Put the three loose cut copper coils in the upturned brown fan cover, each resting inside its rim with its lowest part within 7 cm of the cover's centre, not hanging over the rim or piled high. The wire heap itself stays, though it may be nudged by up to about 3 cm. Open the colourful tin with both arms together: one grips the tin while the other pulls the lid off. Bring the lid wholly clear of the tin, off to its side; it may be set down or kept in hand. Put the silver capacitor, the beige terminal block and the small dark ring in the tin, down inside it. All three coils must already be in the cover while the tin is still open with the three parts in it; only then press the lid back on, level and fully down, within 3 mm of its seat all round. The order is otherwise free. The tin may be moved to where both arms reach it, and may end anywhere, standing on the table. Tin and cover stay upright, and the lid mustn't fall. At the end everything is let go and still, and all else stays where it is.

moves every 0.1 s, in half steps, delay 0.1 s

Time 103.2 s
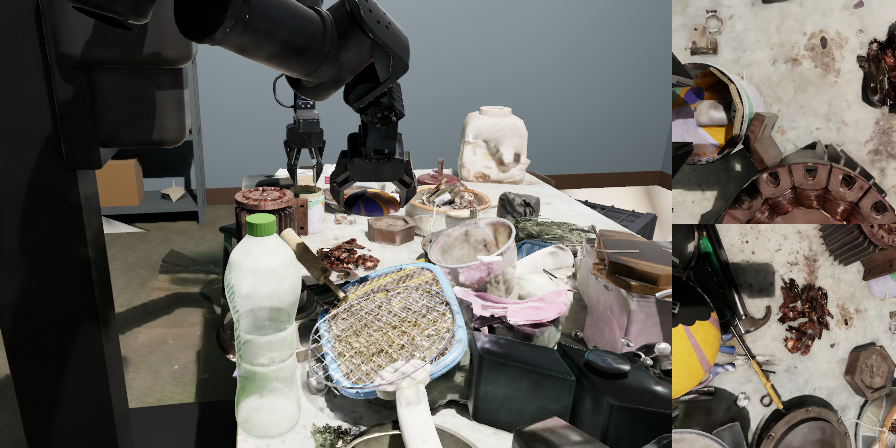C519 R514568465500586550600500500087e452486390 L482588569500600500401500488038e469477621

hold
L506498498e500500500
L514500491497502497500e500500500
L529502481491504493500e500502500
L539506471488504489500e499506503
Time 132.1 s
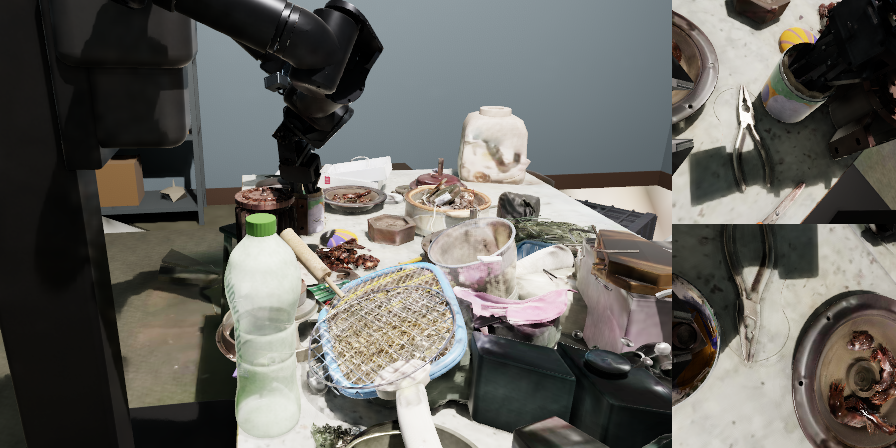C519 R482602571510592538593505464024e494513480 L480581613510581442416537539034e413487649

hold
R506502498
R506502498
R502478489
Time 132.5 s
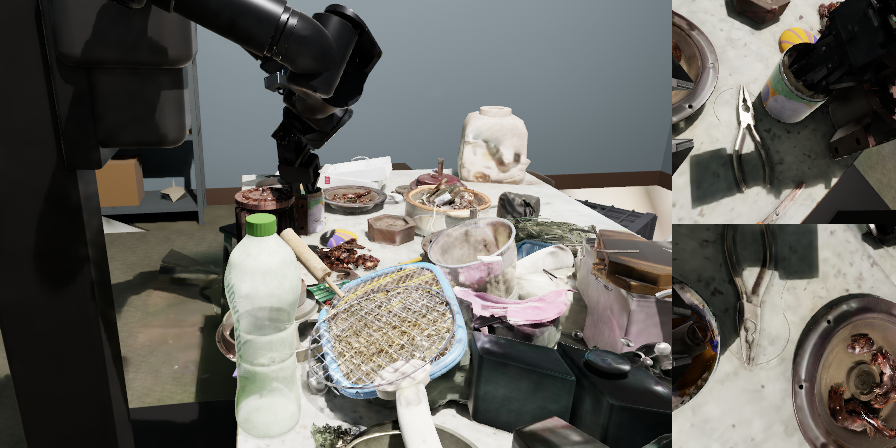C519 R482603571510592538593505464026e494514479 L480581613510581442416537539034e413487649

R499454479
R501434474
R503426471
R502426476502500499534
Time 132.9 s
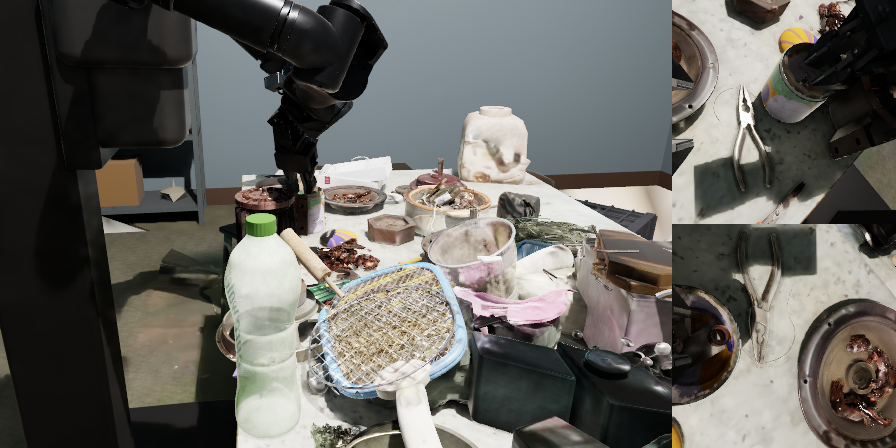C519 R480593567509592537593505464026e496511474 L480581613510581442416537539034e413487649

R505428483502500499534e511482471
R507442489501500497540e508488480
R505454496502502499540
R503476497500500500534
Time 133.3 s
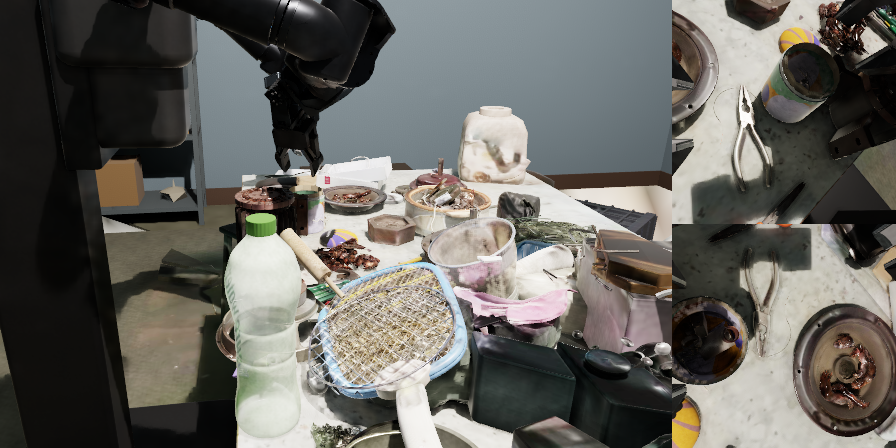C519 R480581564509592538593505464071e499508469 L480581613510581442416537539034e413487649

R506490500499500498519
R504498499499500498506
hold
hold
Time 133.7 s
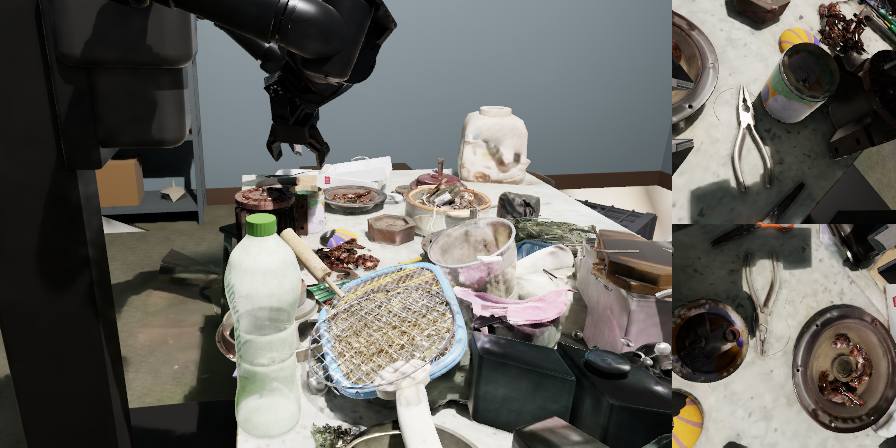C519 R480579564510592538593505464097e499507469 L480581613510581442416537539034e413487649

R504500501
R504500501
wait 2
R506502500e501498497
R514508497504498499500e504494492
R525516493506496498500e505488483
R538524487507494495500e508482476
R547526483508490493500e509478471
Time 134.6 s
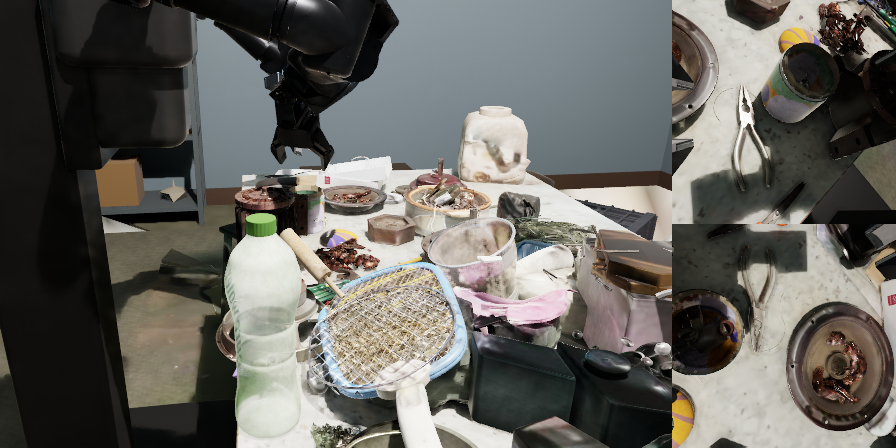C519 R483581564510590542594505466097e500505467 L480581613510581442416537539034e413487649

R552530473508486493500e509474467
R554528466510482492500e510470462
R553528458507478491500e509468459
R548526449504474492500e507468459
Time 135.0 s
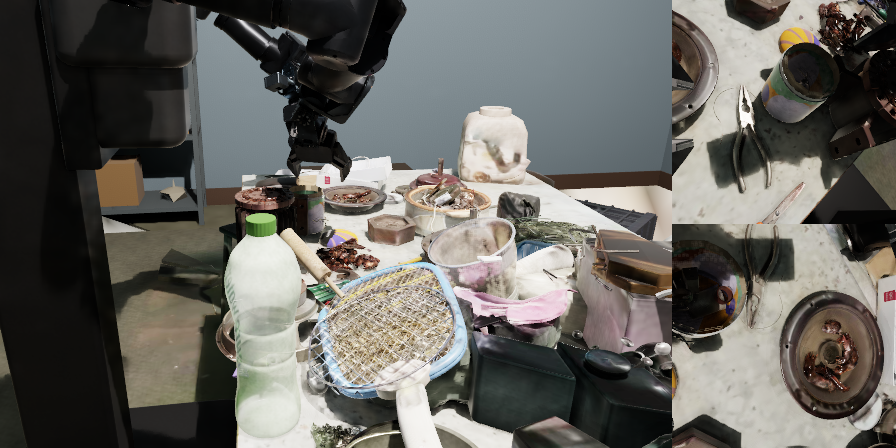C519 R493586559509586550598502479097e502500460 L480581613510581442416537539034e413487649

R542522445502472495500e505468460
R537520438499472498500e505468460
R530518434497474499500e502470463
R522514437495476498500e501474466
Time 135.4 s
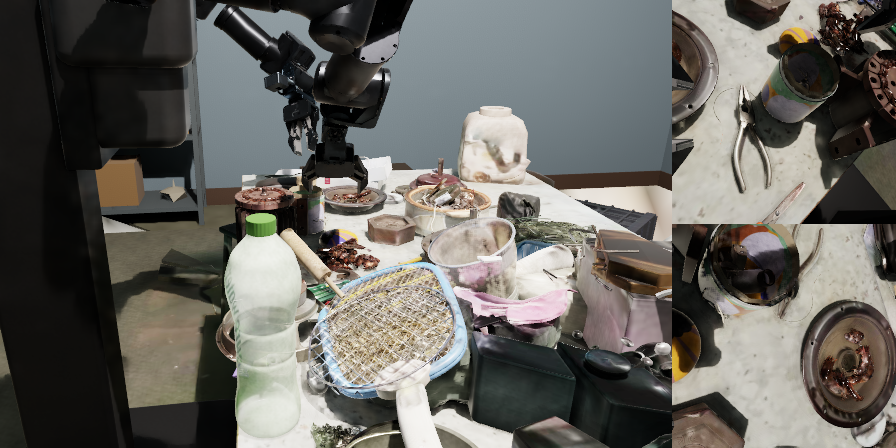C519 R500591549500585553600500501097e503494453 L480581613510581442416537539034e413487649

R515512441496478499500e498478471
R507508455496484501500e499482479
R508506468496492499500e499490485
R504500488e500496494
